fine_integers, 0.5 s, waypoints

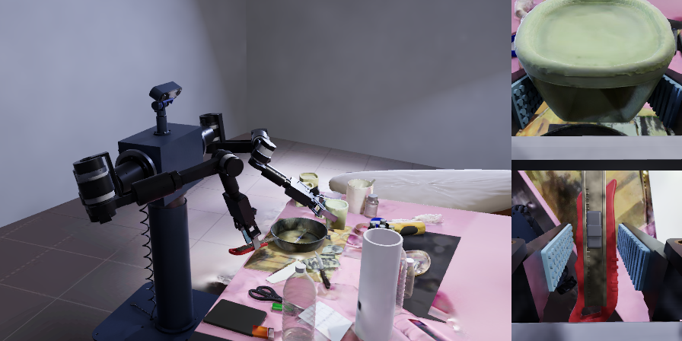R 478 -143 93, 19 28 -94, 84 -53 1, 39. L 704 102 132, 82 21 -53, 25 -97 0, 68. Base. Camera 1028 -1469 880, -35 87 -34, 93 38 0
47794,-14295,9325,-25807,-14228,-4569,3928,70449,10236,13213,-26233,-3393,-14547,6838,0,0,0

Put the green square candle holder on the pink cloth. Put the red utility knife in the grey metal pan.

47794,-14295,9325,-25803,-14217,-4550,2972,57719,23210,13281,-24849,-7198,-13117,5785,0,0,0
